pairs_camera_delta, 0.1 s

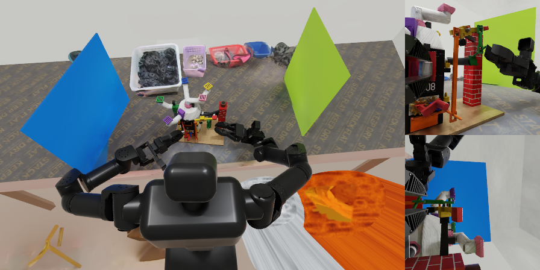R 76 -40 1172, -95 -23 -22, 10 -86 49, 17. L -121 -6 1211, 82 -51 28, 2 51 86, 21. Camera 1178, -1 -49 -87

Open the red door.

R: position x=+0 y=+0 z=+0 grip=+1 | L: position x=-10 y=-5 z=+3 rotation rx=+0.0 ry=+0.2 rz=+1.4 grip=-3
